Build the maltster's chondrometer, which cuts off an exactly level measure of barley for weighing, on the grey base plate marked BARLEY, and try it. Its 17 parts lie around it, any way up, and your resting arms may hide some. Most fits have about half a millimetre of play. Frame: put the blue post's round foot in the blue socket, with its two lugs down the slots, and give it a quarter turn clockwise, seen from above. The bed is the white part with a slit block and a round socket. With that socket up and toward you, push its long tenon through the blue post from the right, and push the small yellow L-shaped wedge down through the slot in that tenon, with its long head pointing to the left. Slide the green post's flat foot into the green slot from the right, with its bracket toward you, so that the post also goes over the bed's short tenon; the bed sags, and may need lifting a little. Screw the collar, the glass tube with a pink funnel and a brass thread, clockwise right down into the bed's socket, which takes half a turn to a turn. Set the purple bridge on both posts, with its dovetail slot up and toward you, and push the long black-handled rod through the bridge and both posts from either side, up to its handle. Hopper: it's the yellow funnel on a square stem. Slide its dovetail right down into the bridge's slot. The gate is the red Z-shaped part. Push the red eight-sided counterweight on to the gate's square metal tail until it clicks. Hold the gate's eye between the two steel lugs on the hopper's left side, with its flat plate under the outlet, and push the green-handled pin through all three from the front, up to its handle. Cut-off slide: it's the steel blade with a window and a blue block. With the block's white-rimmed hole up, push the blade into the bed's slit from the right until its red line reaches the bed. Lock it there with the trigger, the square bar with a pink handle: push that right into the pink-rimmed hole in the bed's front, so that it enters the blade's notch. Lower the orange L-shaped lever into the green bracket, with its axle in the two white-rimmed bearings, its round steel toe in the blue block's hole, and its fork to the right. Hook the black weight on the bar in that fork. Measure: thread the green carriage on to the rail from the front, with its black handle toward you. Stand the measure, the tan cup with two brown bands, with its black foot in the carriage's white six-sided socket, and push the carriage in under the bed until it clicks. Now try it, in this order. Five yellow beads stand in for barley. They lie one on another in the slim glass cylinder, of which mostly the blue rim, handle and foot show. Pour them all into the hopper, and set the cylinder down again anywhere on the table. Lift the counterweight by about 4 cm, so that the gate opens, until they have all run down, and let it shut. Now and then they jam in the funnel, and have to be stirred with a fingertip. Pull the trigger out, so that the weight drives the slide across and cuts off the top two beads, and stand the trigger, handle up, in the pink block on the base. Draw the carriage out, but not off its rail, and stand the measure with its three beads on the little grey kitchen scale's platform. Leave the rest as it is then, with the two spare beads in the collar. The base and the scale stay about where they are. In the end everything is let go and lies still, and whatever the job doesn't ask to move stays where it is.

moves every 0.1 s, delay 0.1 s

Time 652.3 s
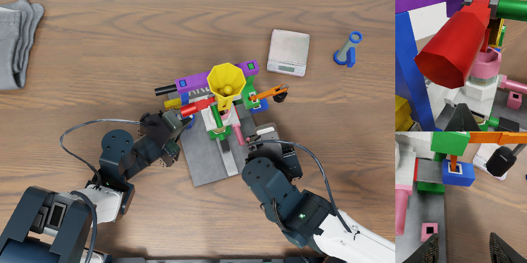C572 R538702309503551586592465517040 L499698321575519564565501424000

R489497495505501494500 L501495507
R490497497504502494500 L501495507
R491497498504502495500 L501495507
R492496500504502497500 L501496506
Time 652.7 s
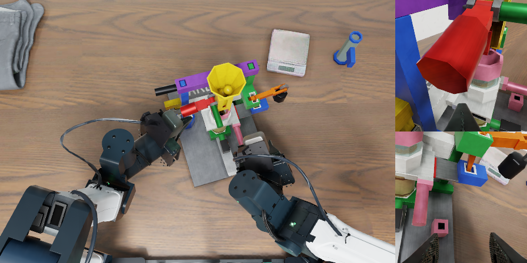C572 R535703306503549587589460519040 L499697322574518565565502424000

R491494501505502497500 L500498503
R490495501505502498500
R489495501505502497500
R491494502505502498500
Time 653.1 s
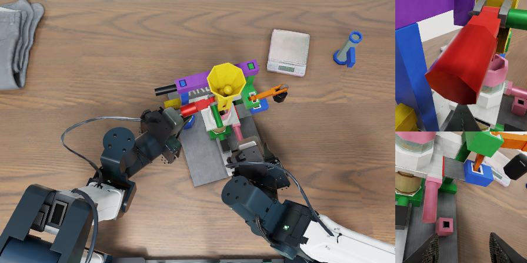C572 R533704305503547588588457519040 L499697323573518566566501425000

R493493503504503499500
R495492504503503500500
R495493504503503500500
R495493504503502500500
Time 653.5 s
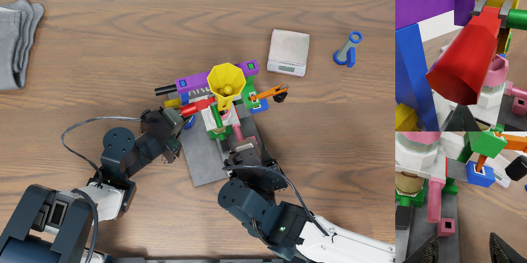C572 R533704305504546589588456519040 L499697323573518566567501425000

R495493503503502499500
R496494503
R498496502
hold
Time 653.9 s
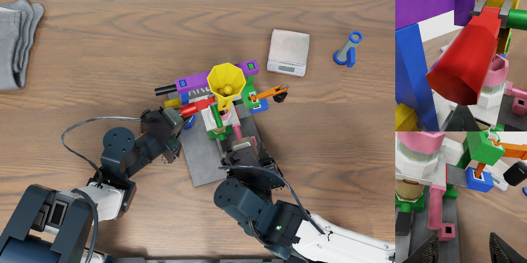C572 R532702306506543590588455516040 L499697323573518566567501425000

hold
hold
hold
L501495501
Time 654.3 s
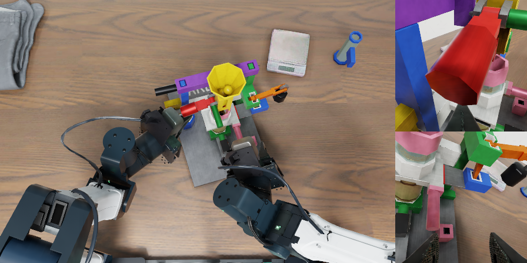C572 R532702306506543590588455516040 L499697323573518566566501425000

L501489501
L499485501
L496480501
L495482500
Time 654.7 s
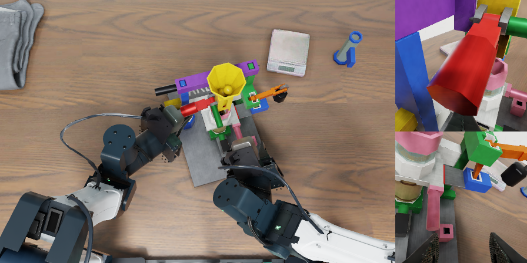C572 R532702306506543590588455516040 L499694323573519565566501425000

L495483499
L495481499
L496479500
L498478500
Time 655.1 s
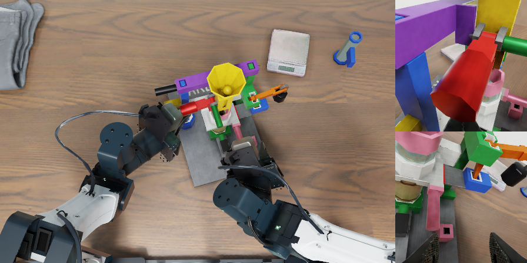C572 R532702306506543590588455516040 L498690322573519566567500426000

L499479499
L500479499
L501480499
L501481500
